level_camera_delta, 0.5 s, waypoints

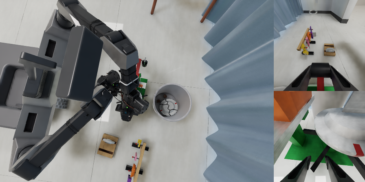R -93 934 164, 57 82 -8, -12 -1 -99, 34. L -59 796 -23, -14 77 -62, -98 0 22, 36. Camera 1080, 0 99 16, 100 0 0

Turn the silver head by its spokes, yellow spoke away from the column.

R473468495501500501536 L501461507499500500464
